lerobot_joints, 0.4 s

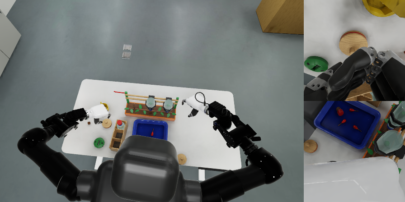R joints 78 -66 11 99 -84 24 3, 414 -205 249, -20 43 -88, 88 47 3, 66, tips -37 117 193, -32 202 194, -41 131 146, -61 134 136, -82 139 129. L joints -62 53 12 -75 105 14 -22, 383 277 70, -28 -28 -92, 69 -72 1, 39, tips 52 106 186, 56 181 197, 56 125 144, 76 130 135, 97 134 126. Camera -5 -34 1180, 44 2 -90, 8 -100 2
{"right_j1.pos": 78.3, "right_j2.pos": -65.7, "right_j3.pos": 10.7, "right_j4.pos": 98.6, "right_j5.pos": -83.6, "right_j6.pos": 24.2, "right_j7.pos": 2.9, "right_grip.pos": 71, "right_thumb_x.pos": -36.7, "right_thumb_y.pos": 117.2, "right_thumb_z.pos": 193.2, "right_index_x.pos": -32.0, "right_index_y.pos": 202.1, "right_index_z.pos": 194.0, "right_middle_x.pos": -41.3, "right_middle_y.pos": 130.6, "right_middle_z.pos": 145.7, "right_ring_x.pos": -61.4, "right_ring_y.pos": 133.7, "right_ring_z.pos": 136.2, "right_little_x.pos": -82.3, "right_little_y.pos": 139.4, "right_little_z.pos": 128.5, "left_j1.pos": -62.5, "left_j2.pos": 52.9, "left_j3.pos": 11.6, "left_j4.pos": -74.8, "left_j5.pos": 105.3, "left_j6.pos": 13.6, "left_j7.pos": -21.9, "left_grip.pos": 40, "left_thumb_x.pos": 52.0, "left_thumb_y.pos": 106.4, "left_thumb_z.pos": 185.6, "left_index_x.pos": 55.6, "left_index_y.pos": 180.6, "left_index_z.pos": 196.6, "left_middle_x.pos": 55.8, "left_middle_y.pos": 124.6, "left_middle_z.pos": 143.6, "left_ring_x.pos": 76.4, "left_ring_y.pos": 129.7, "left_ring_z.pos": 134.6, "left_little_x.pos": 96.7, "left_little_y.pos": 133.7, "left_little_z.pos": 125.5}

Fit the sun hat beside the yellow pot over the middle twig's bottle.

{"right_j1.pos": 78.3, "right_j2.pos": -65.7, "right_j3.pos": 10.7, "right_j4.pos": 98.7, "right_j5.pos": -83.6, "right_j6.pos": 24.2, "right_j7.pos": 2.9, "right_grip.pos": 76, "right_thumb_x.pos": -36.8, "right_thumb_y.pos": 118.0, "right_thumb_z.pos": 193.0, "right_index_x.pos": -32.0, "right_index_y.pos": 202.0, "right_index_z.pos": 194.1, "right_middle_x.pos": -41.3, "right_middle_y.pos": 130.6, "right_middle_z.pos": 145.7, "right_ring_x.pos": -61.4, "right_ring_y.pos": 133.7, "right_ring_z.pos": 136.2, "right_little_x.pos": -82.3, "right_little_y.pos": 139.4, "right_little_z.pos": 128.5, "left_j1.pos": -58.7, "left_j2.pos": 48.0, "left_j3.pos": 12.3, "left_j4.pos": -69.0, "left_j5.pos": 105.7, "left_j6.pos": 17.1, "left_j7.pos": -21.4, "left_grip.pos": 38, "left_thumb_x.pos": 52.0, "left_thumb_y.pos": 106.5, "left_thumb_z.pos": 185.6, "left_index_x.pos": 55.6, "left_index_y.pos": 180.8, "left_index_z.pos": 196.6, "left_middle_x.pos": 55.8, "left_middle_y.pos": 124.6, "left_middle_z.pos": 143.6, "left_ring_x.pos": 76.4, "left_ring_y.pos": 129.7, "left_ring_z.pos": 134.6, "left_little_x.pos": 96.7, "left_little_y.pos": 133.7, "left_little_z.pos": 125.5}
